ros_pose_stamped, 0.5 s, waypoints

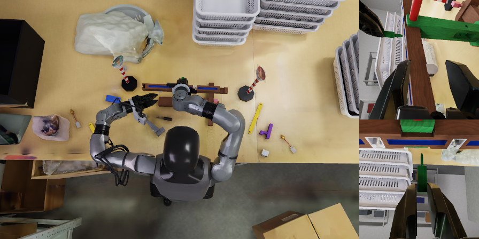R 345 35 291, 73 1 -69, -5 100 -4, 11. L 278 143 219, 47 -86 -21, -25 10 -96, 40. Camera -48 9 1340, 21 2 -98, 10 -100 0
right_pose: {position: {x: 0.3448, y: 0.0348, z: 0.2906}, orientation: {x: -0.033, y: 0.918, z: -0.008, w: 0.396}}
right_gripper: {position: 0.0105}
left_pose: {position: {x: 0.2776, y: 0.1434, z: 0.2195}, orientation: {x: -0.255, y: 0.734, z: -0.621, w: 0.102}}
left_gripper: {position: 0.0396}

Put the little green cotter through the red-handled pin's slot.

right_pose: {position: {x: 0.3465, y: 0.0292, z: 0.2854}, orientation: {x: -0.031, y: 0.925, z: -0.015, w: 0.379}}
right_gripper: {position: 0.0000}
left_pose: {position: {x: 0.2775, y: 0.1430, z: 0.2193}, orientation: {x: -0.251, y: 0.733, z: -0.624, w: 0.103}}
left_gripper: {position: 0.0405}
